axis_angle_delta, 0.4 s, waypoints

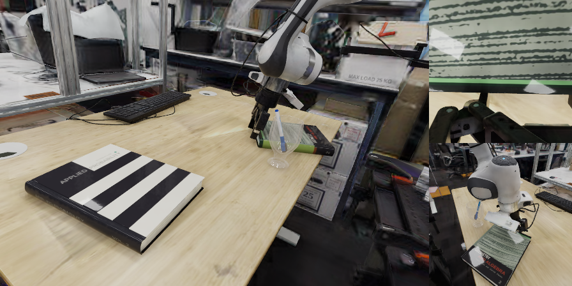R 544 -253 11, 20 8 -98, -40 92 -1, 87. Camera 332 553 346, 36 -83 -43, -89 -44 11

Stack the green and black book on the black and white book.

position: -5.1 -1.5 0.4; rotation: 0.28 0.67 0.69 1.2
